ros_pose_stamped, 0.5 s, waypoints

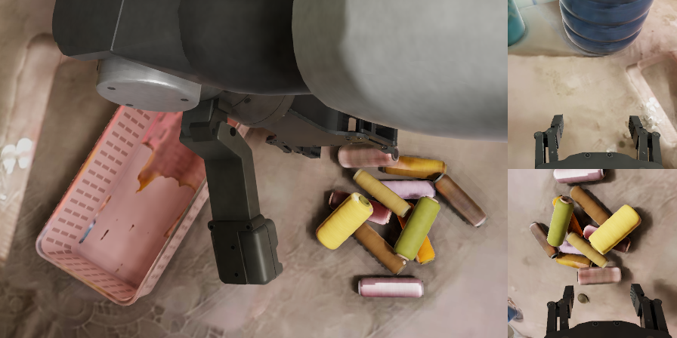R 343 -98 57, 5 -36 -93, -11 93 -36, 64. L 257 438 240, 74 -30 -60, -36 -93 1, 72. Camera 187 -178 692, 18 24 -95, 20 -96 -20
right_pose: {position: {x: 0.3433, y: -0.0978, z: 0.0571}, orientation: {x: -0.060, y: 0.981, z: -0.183, w: 0.012}}
right_gripper: {position: 0.0638}
left_pose: {position: {x: 0.2574, y: 0.4379, z: 0.2397}, orientation: {x: 0.879, y: -0.161, z: 0.439, w: 0.089}}
left_gripper: {position: 0.0724}

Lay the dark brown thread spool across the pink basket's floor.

right_pose: {position: {x: 0.3451, y: -0.1077, z: 0.0382}, orientation: {x: -0.041, y: 0.972, z: -0.232, w: 0.011}}
right_gripper: {position: 0.0644}
